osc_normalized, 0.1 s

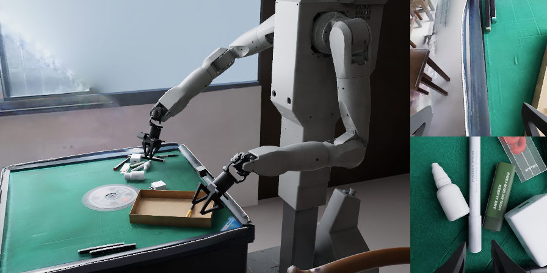R 599 -445 40, 35 24 -91, 59 -81 1, 25. L 594 267 127, 78 4 -62, -4 -99 -12, 89. Base. Camera 1058 1549 882, -33 -88 -34, -94 35 0

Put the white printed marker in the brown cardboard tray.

[0.002, 0.009, -0.032, 0.000, 0.000, 0.000, 0.41, 0.000, 0.000, 0.000, 0.000, 0.000, 0.000, -0.97, 0.000, 0.000, 0.000]
